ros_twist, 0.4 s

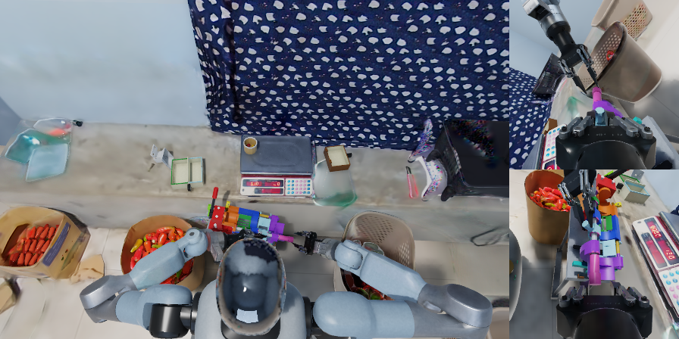R 346 -164 69, 42 55 -72, 90 -19 39, 39. L 335 -36 88, 22 -90 -37, -51 22 -83, 18. Camera -88 -12 1334, 52 2 -85, 4 -100 0

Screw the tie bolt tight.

right_twist: {linear: {x: -0.006, y: 0.001, z: -0.006}, angular: {x: -0.10, y: -0.68, z: -0.13}}
right_gripper: {position: 0.040}
left_twist: {linear: {x: 0.000, y: 0.000, z: 0.000}, angular: {x: 0.00, y: 0.00, z: 0.00}}
left_gripper: {position: 0.018}
